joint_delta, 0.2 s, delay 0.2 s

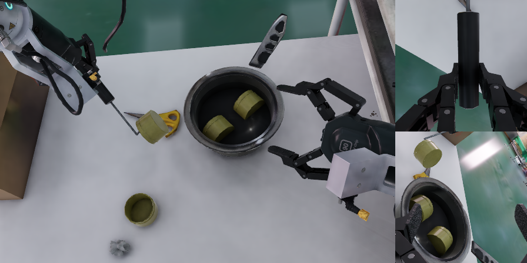R joints 44 -44 -39 69 -33 -49 -79, 411 -25 229, 45 86 -25, 63 -11 77, 98. L joints -104 45 76 -73 114 75 20, 531 327 189, 33 3 -94, -59 78 -19, 22. Camera 149 -2 701, 44 17 -88, 8 -99 -15

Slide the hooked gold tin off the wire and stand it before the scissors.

R489382499548362606284500 L510423440532374564363489
